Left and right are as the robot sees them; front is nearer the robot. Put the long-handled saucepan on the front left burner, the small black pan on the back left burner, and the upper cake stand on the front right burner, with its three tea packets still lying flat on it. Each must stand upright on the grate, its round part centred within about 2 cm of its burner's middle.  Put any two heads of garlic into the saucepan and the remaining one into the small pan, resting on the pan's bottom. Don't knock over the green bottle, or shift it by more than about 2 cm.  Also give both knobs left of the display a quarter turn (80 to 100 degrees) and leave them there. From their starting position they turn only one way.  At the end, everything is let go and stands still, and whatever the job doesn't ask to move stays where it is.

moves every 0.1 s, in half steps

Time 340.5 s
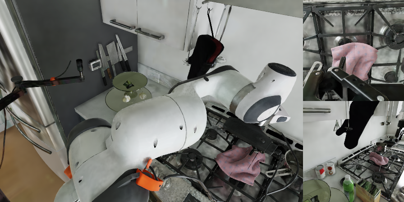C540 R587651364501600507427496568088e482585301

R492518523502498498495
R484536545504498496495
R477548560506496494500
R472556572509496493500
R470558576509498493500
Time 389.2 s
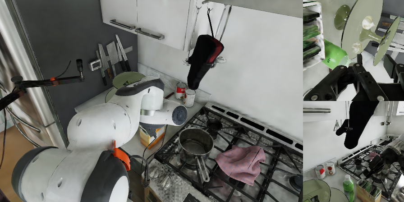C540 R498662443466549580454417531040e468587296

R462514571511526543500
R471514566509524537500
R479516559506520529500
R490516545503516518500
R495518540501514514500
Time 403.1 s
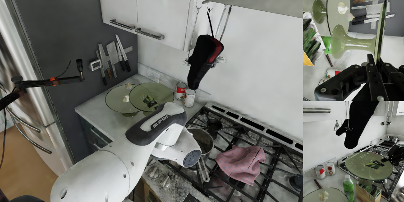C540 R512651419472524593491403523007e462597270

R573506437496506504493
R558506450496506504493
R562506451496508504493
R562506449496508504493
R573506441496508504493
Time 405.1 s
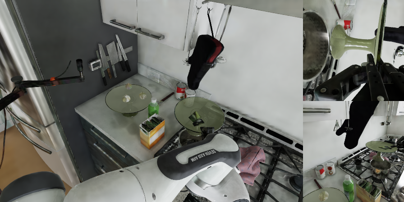C540 R560651388501523597499403523007e459596275

R586512453494522502494
R571512461494518502493
R573512460494520502493
R578512456496520502494
R588512449496524502493
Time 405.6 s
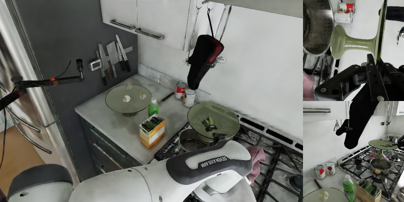C540 R572652381512525596503403524007e461594278

R595514441498528502493
R597516439498530502493
R597516439498530502493
R572512457498522502494
R570512455498522500494
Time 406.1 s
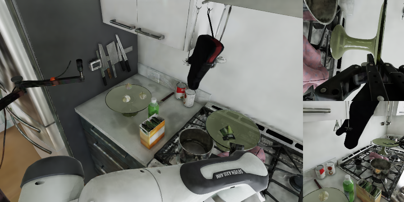C540 R586654370527525593507403524007e464592280

R570514451498524500493
R579518440498528500493
R584520432498532502494
R584522428498532502493
R584524426498532502493
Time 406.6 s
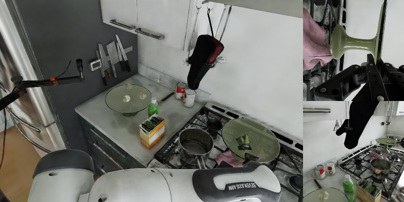C540 R597657361541524588511403522007e467590282

R580524426496532500494
R578526424496532500493
R576528424496532500493
R556520446496522500493
R554522446496522500494
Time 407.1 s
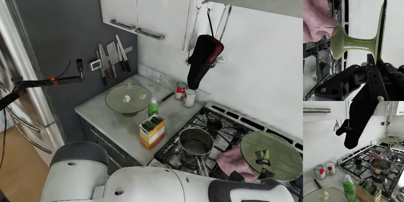C540 R610662347557525578515403519007e473588286

R557522440496524500494
R564526429496528500493
R568530421496530500494
R569532417496532500494
R571532417496532502493
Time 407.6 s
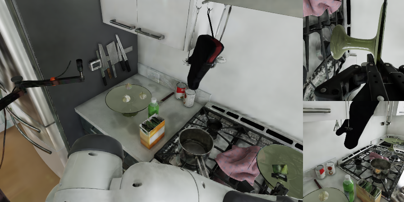C540 R621666334570524567518403515007e479587289

R551524442496522502494
R551526444494522502493
R553528442494524500494
R557532432496526500494
R555550434494524502494
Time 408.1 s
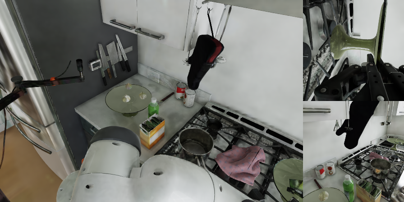C540 R629671323580524555521403512007e486586294

R549560442494520502494
R539560457496514500493
R526558476496508500494
R517554487
R510546495
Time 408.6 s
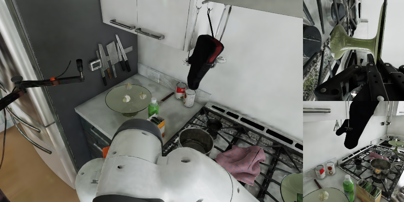C540 R635681317584526547523403512007e496586300

R506538496
R504530496
R504524494
R502522494
R502520494
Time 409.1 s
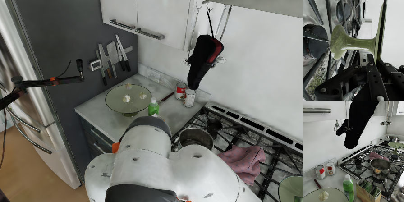C540 R635686317584526547523404512007e501586303

R500522496
R500518496
R500514496
R498508496
R498504496
